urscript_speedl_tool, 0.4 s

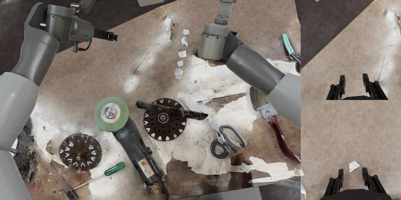R 60 801 431, 16 83 53, 96 0 -28, 37. L -305 728 422, 12 93 36, 95 0 -32, 36. Camera 850, -21 94 26, 97 22 0

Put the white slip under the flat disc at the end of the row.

speedl(in_tool([0.001, 0.002, 0.010, 0.00, 0.01, -0.01]), a=5) # right
rq_move(119) # right
speedl(in_tool([0.000, 0.000, 0.000, 0.00, 0.00, 0.00]), a=5) # left
rq_move(126) # left
